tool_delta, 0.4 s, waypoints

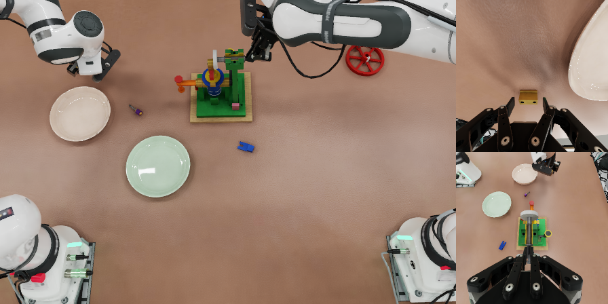R 50 801 554, -38 92 -4, -3 3 100, 12. L -522 1010 677, -44 86 24, -48 -1 -87, 68. Camera 1039, -2 94 33, 100 2 0

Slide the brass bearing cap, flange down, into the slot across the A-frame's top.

R500500500500500500489 L500500500500500500458
